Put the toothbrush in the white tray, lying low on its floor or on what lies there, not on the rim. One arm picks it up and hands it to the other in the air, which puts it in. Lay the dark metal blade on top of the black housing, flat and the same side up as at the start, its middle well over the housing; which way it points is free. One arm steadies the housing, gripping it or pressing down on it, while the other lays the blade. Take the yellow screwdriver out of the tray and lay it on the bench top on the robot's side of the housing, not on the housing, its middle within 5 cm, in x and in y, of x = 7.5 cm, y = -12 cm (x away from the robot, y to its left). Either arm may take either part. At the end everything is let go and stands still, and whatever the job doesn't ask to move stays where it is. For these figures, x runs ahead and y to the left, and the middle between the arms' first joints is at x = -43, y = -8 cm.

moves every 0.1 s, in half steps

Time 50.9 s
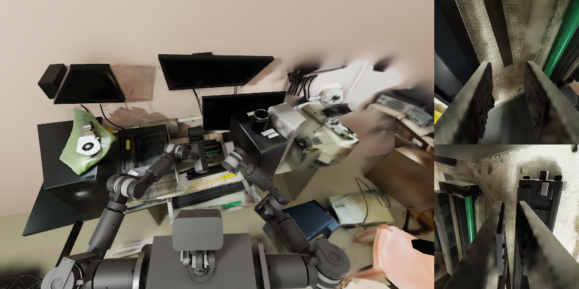C550 R517740419486587548525550417008e572703341 L491749422534584543479462590024e426669335

hold
L499512502498498499487
L498520503498498499487
L497526501500500500483
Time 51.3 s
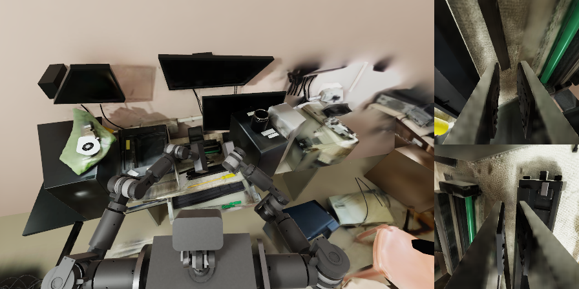C550 R517740419486587548525550417008e572703341 L490750423534584543478462590007e426671335

L497526501500500500487
L497526501
L498528499
L500520500
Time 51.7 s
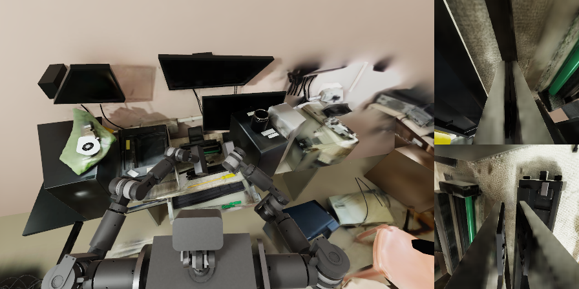C550 R517740419486587548525550417008e572703341 L490756423534584543478463590000e426674336

L500514500
L495506509501490498500
L490502517502482497500
L488502521503480495500e500512500
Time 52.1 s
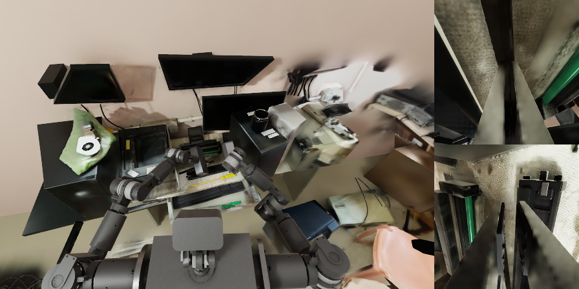C550 R517740419486587548525550417008e572703341 L489757425532583546469463587000e427676335

L489500523501480494500e500514500
L488502521502482497500
L488500521503480495500
L479482500492480491514
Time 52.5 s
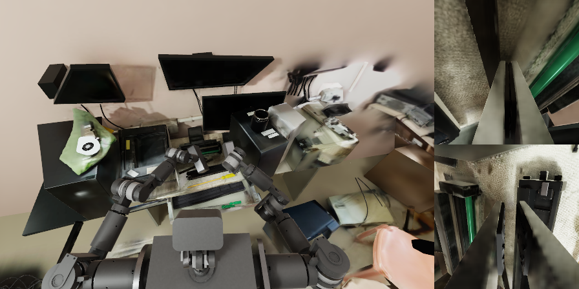C550 R517740419486587548525550417008e572703341 L486757429528581551454464581004e427676335

L468466479482482487509
L464464482479480485509
L467470485477478484506
L465474484474476485511
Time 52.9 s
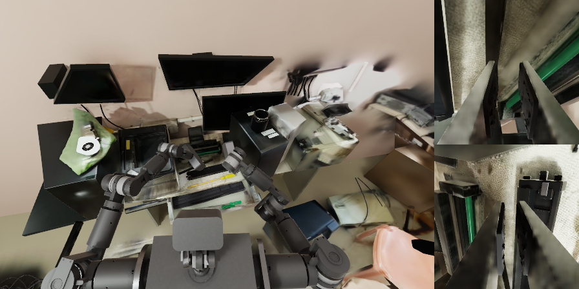C550 R517740419486587548525550417008e572703341 L479751425529586542439483577019e421668337

L465474484474476485509e464498509
L481486493485488489500e474504508
L492500498
hold
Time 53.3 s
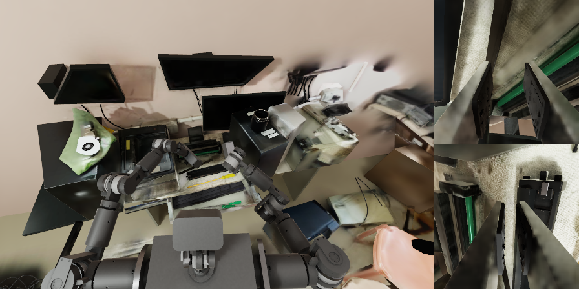C550 R517740419486587548525550417008e572703341 L475749423531588536432494573024e417667338

hold
hold
hold
R502508501 L501508498500502500500
R502518501 L502518497500506500500
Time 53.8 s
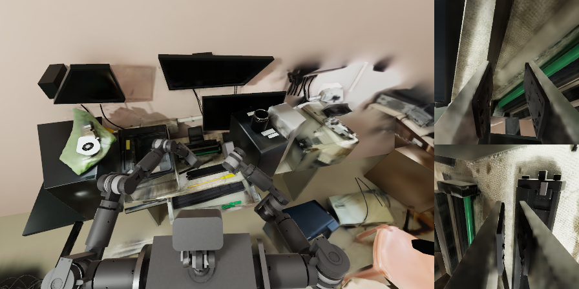C550 R517741419486587547525549417008e572704341 L475749423532588536433494574024e417668338

R500514500 L504512498
R500514500 L502512497498502499500
R500516500 L502514497498504499500
R500514500 L502514497
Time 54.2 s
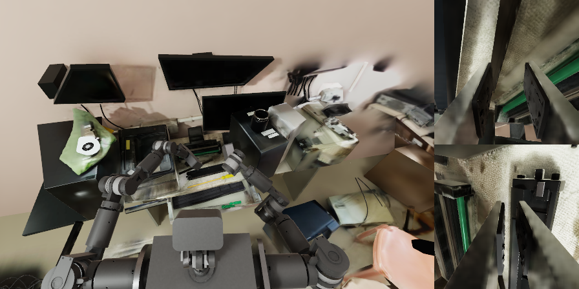C550 R517745419486587547525549417008e572706340 L476752423533588535435495576024e417670338

R500514500 L501512498
R502514501 L501512498500502500500
R502514501 L501514498
R500508500 L501510498498502499500
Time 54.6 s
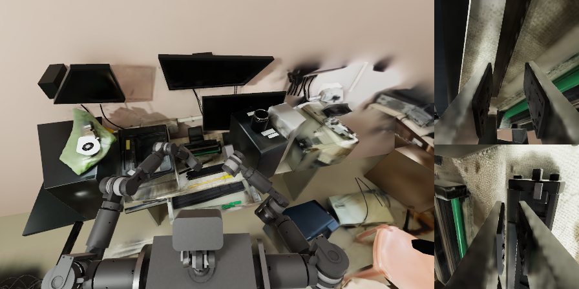C550 R517747419486587547525549417008e572707339 L476754422534588534436495577024e417672339

R500508500 L501508498
R500510500 L500510500
R500510500 L500510500
R500508500 L501508498
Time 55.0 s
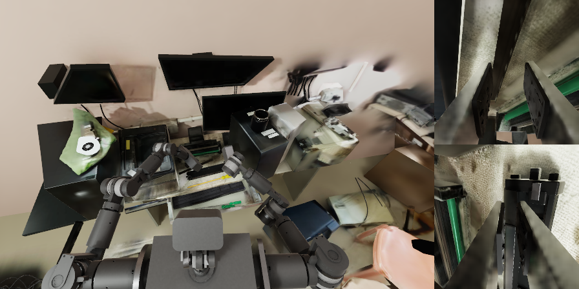C550 R517749419486587547526549417008e572708339 L476756422534588533436496577024e417674339

R500508500 L500508500
R500508500 L500506500
R502508501 L501504498
R502506501 L500502500
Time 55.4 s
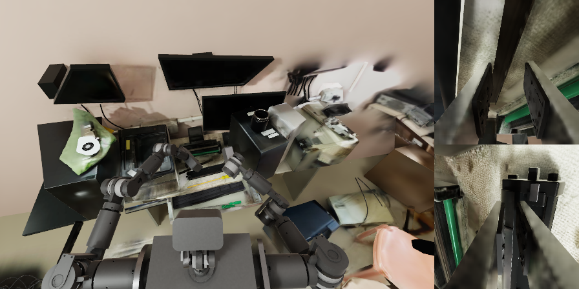C550 R517750419486587547526549417008e572709339 L476757422534588533436496577024e417675339

R500504500
R500504500 L500502500
R500506500 L500502500
R500506500 L500504500
